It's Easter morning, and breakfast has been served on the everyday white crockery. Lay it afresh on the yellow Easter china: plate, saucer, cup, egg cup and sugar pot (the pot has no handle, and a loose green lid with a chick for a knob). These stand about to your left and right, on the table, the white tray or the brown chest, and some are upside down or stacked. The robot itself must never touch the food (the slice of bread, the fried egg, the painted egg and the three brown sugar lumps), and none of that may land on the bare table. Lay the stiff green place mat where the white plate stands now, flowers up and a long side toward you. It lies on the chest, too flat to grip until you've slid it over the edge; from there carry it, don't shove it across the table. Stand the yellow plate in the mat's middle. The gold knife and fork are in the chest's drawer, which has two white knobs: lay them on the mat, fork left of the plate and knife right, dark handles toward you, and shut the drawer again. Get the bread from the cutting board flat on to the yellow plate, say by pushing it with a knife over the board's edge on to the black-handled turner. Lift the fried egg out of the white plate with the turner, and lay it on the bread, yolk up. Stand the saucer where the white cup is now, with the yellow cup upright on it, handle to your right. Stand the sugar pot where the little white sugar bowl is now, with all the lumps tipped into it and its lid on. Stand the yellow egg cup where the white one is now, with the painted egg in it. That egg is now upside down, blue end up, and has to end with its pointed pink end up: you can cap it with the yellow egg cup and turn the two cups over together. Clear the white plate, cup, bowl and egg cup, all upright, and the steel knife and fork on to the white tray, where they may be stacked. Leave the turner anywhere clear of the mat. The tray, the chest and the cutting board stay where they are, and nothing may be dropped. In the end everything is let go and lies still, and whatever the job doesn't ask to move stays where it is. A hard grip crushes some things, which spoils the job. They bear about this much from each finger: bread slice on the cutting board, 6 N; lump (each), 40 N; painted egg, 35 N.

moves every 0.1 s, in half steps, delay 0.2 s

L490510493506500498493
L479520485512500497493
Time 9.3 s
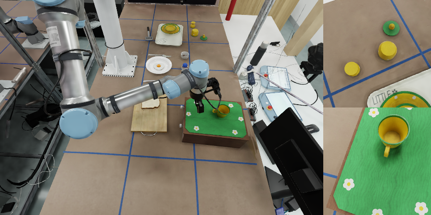C555 R547689386517598512520508402087 L553687687521596484455495411087

L452544467526498492474
L431564450537498490474
L404588432553498485460
L385604419563498482460
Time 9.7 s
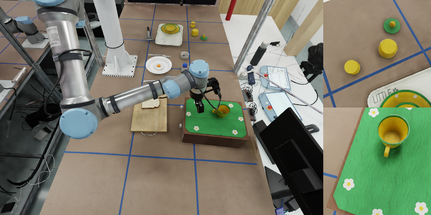C555 R547689386517598512520508402087 L549691685523597490455502411080

L372612409569498480460
L364616404573498478461
L362618402575498477475
L360618400575500475482
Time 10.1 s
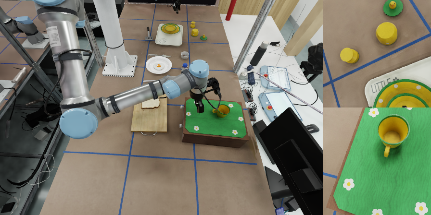C555 R547689386517598512520508402087 L535705675529594517457528414040

L358618398575500475495
L357618394575502475500
L366610400571502478500
L374604405567502480500
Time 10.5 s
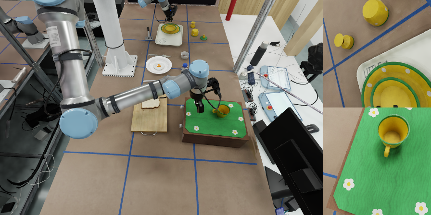C555 R547689386517598512520508402087 L518720664536581546463558427022

L397582424555502483500
L418564439543502487500
L445540457527502490500
L468524474516500495500
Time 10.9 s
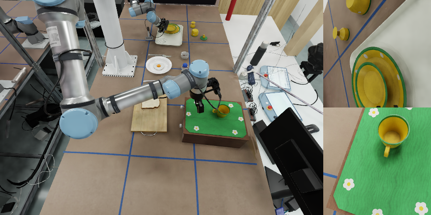C555 R547689386517598512520508402087 L504732653542563565468577446022

L483512485508500498500
L492506492
L496504496
L498502496
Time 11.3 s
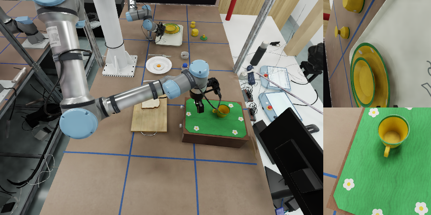C555 R547689386517598512520508402087 L501735651543558569469582451022

hold
hold
hold
hold
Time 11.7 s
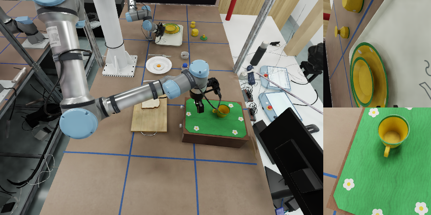C555 R547689386517598512520508402087 L500735650543558569469582451022

hold
L510506507
L521514513
L536526526
L546536537
L547540543
L543540546
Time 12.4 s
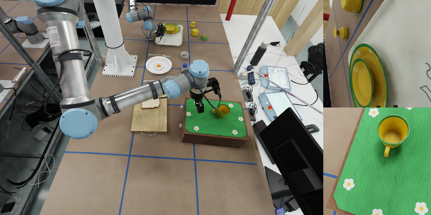C555 R547689386517598512520508402087 L503737652543558569469582451022

L535536542
L528532540
L520522529
L513514521
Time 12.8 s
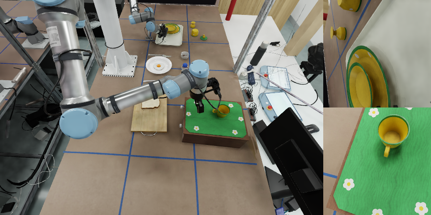C555 R547689386517598512520508402087 L508742656543558569469582451022

L507508512500500500478
L504504508500500500478
L502502504500500500478
L502500504
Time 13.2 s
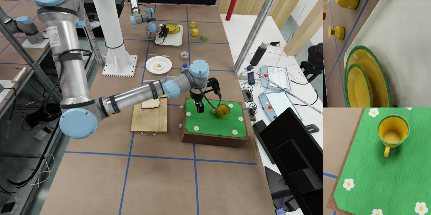C555 R547689386517598512520508402087 L509744658543558569469582451022

L502500504500500500492
hold
hold
hold
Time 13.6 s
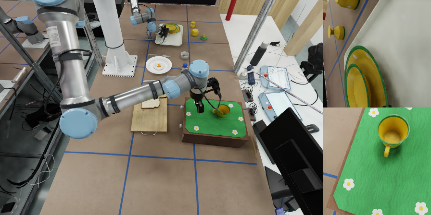C555 R547689386517598512520508402087 L509744659543558569469582451004

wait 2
L500482498
L500466498
L507442490
L515422479
L519422475
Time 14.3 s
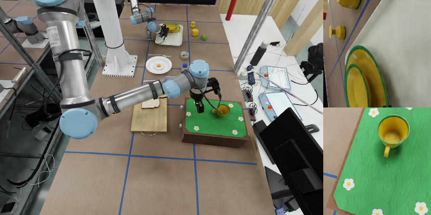C555 R547689386517598512520508402087 L510742659543558569469582451004

L520426473
L517446477
L511464483
L507480490
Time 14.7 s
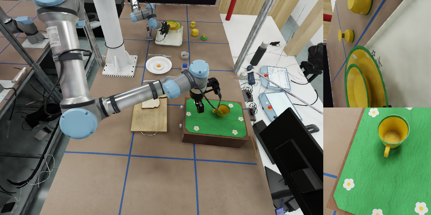C555 R547689386517598512520508402087 L512733657543558569469582451004

L504488492
L502494494
L500496496
hold
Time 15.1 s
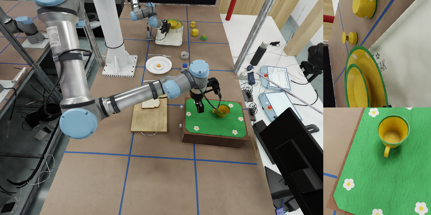C555 R547689386517598512520508402087 L513730656543558569469582451004

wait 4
L511498489502506500496
L525494476502512500496
L553486447502528500496
L579480421500540500496
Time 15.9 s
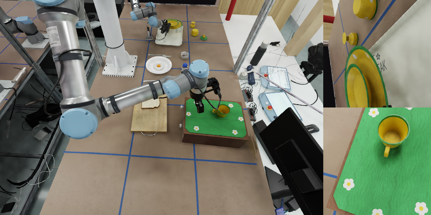C555 R547689386517598512520508402087 L513730655544558569469582451004

L604478396500552500496
L621478379500560498496
L630482368500566498496
L636486362502568498496
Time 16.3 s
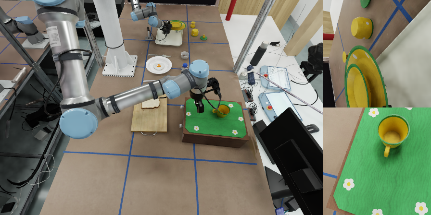C555 R547689386517598512520508402087 L523728644555558560460581457004

L640490359502570498496
L640492359502570498496
L640494359502570498496
L640494359502570498496
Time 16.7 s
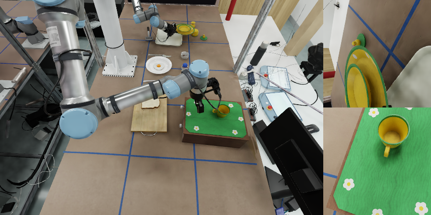C555 R547689386517598512520508402087 L539727627570558542450581470004

L640498359502570498496
L640500359500570498496
L632520366500570498496
L625538374500568498496
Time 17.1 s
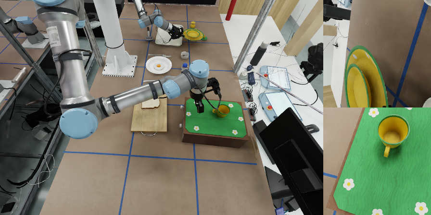C555 R547689386517598512520508402087 L556727610579558520444581486004

L593560406500554498496
L564578436500538498496
L538578464500524498496
L519576483500512498496
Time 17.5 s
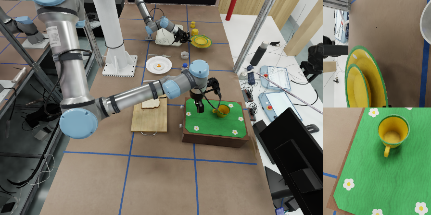C555 R547689386517598512520508402087 L569732596582558499442582501004

L510566493500506500496
L504558496
L502546498
L502540498
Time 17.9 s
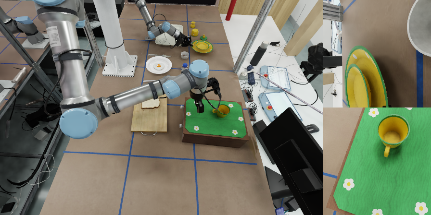C555 R547689386517598512520508402087 L571741594582558495443582504004

L500528500
L500518500
L500510500
L498508500
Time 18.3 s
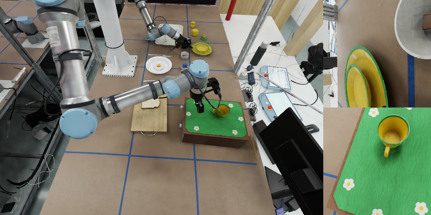C555 R547689386517598512520508402087 L572745594582558494443582504004

L498506500
L498504500
hold
hold
